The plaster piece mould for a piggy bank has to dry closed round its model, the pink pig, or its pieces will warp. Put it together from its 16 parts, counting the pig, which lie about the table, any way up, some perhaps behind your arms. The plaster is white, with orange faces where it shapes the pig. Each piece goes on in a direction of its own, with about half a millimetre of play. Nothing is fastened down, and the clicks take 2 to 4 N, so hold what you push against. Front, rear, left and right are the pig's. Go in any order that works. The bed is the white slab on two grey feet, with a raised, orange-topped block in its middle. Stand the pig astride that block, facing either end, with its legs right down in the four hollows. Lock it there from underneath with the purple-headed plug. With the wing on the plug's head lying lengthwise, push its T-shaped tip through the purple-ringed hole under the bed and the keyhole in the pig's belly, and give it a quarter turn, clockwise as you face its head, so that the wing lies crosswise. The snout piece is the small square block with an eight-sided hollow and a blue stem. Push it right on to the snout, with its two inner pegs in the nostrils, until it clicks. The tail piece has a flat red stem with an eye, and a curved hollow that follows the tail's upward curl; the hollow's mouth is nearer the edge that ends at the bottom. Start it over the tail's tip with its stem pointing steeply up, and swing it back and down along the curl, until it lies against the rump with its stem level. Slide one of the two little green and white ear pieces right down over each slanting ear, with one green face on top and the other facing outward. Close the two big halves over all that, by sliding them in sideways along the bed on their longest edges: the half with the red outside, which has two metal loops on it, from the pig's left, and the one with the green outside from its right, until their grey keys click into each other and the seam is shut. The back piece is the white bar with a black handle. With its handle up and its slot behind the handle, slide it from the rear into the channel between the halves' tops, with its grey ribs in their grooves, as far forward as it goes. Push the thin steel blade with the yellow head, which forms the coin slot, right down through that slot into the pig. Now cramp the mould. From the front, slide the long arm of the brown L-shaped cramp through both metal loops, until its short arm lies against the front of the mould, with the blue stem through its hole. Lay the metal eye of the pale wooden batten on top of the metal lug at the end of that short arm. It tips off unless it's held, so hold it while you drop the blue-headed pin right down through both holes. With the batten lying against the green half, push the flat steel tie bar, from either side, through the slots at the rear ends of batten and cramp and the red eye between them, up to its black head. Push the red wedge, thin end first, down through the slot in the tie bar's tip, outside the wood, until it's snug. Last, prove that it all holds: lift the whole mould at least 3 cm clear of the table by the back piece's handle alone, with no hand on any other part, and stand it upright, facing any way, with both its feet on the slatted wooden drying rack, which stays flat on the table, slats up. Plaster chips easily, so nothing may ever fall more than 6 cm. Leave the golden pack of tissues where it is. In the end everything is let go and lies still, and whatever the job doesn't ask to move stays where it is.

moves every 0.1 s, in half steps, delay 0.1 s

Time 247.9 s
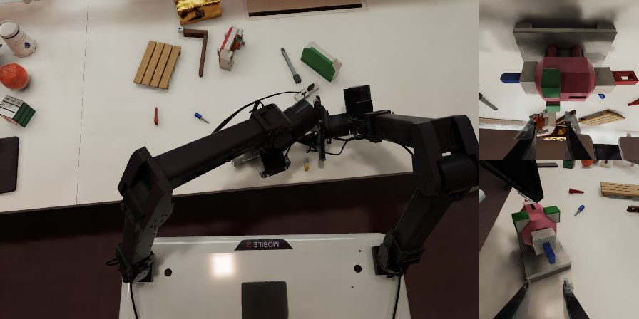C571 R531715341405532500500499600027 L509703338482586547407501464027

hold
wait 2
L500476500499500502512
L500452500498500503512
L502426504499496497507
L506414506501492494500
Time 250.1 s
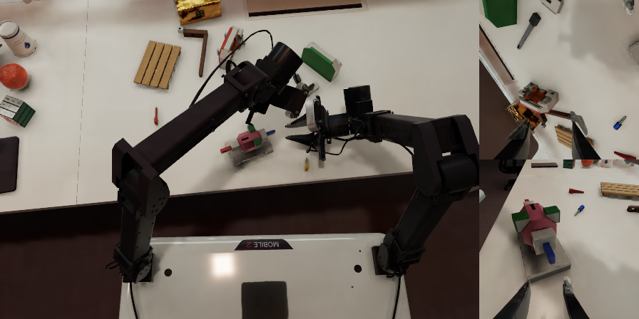C571 R531715341405532500500499600027 L513690364507582557474557422038

L506502539506474461500
L505498541507474462500
L502498542508474460500
L501498540507474459500
L501496540507476459500
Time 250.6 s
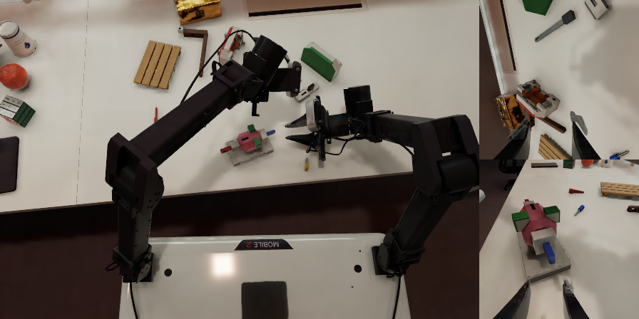C571 R531715341405532500500499600027 L512691372515577562504563422038

L499494539507476459500
L497492538508476458500
L494490539508476458500
L492488540509478459500
L490486539509478459500
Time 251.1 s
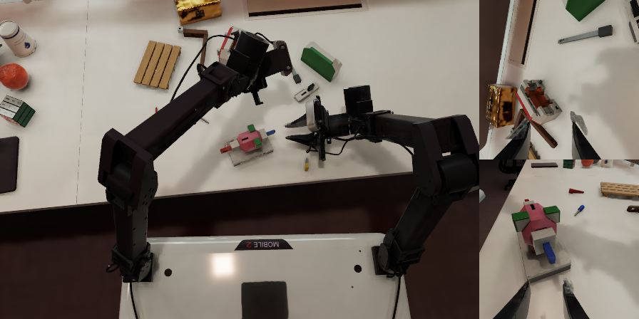C571 R531715341405532500500499600027 L508692382522568570540559430038

L490484539508480458500
L489482536509480456500
L488482535509480456500
L483480534510482457500
L482476533510482457500
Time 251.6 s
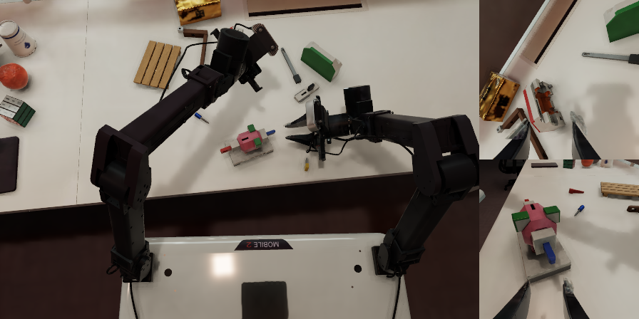C571 R531715341405532500500499600027 L503692389527558577565548441038

L481474531511484455500
L478474528511484455500
L476476527511486455500
L476476527513486454500
L475478525513488454500
